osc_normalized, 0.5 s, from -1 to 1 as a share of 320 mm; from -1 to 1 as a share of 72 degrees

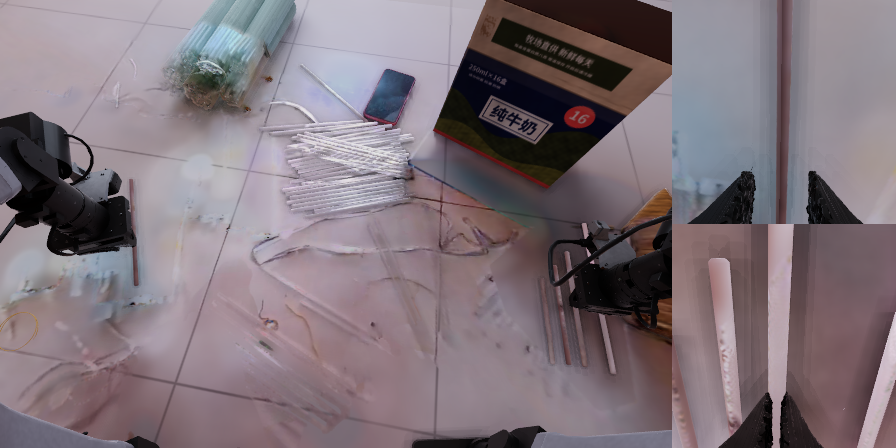R 226 -428 16, 1 0 -100, -18 -98 0, 6. L 343 345 41, 6 2 -100, 26 -97 -1, 28. Camera 119 -1 570, 43 -3 -90, -3 -100 2

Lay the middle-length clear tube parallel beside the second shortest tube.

[0.001, -0.001, -0.001, 0.001, 0.002, 0.000, 0.97, 0.000, 0.000, -0.001, 0.000, 0.000, 0.000, 0.39]
